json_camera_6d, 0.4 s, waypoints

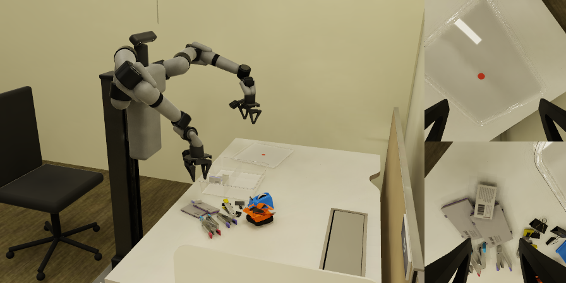R -53 148 1745, 8 98 18, 88 -15 45, 47. L 191 -114 2219, 0 94 34, -42 -31 86, 89. Camera 850, 0 -94 -34
{"right": {"position": [-0.053, 0.148, 1.745], "rotation": [-0.468, -0.125, 0.875, 0.880, -0.153, 0.449], "gripper": 0.047}, "left": {"position": [0.191, -0.114, 2.219], "rotation": [-0.909, 0.146, -0.391, -0.417, -0.308, 0.855], "gripper": 0.089}}

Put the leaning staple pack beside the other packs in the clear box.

{"right": {"position": [-0.060, 0.164, 1.741], "rotation": [-0.401, -0.141, 0.905, 0.913, -0.141, 0.382], "gripper": 0.048}, "left": {"position": [0.190, -0.113, 2.219], "rotation": [-0.910, 0.144, -0.389, -0.414, -0.310, 0.856], "gripper": 0.089}}
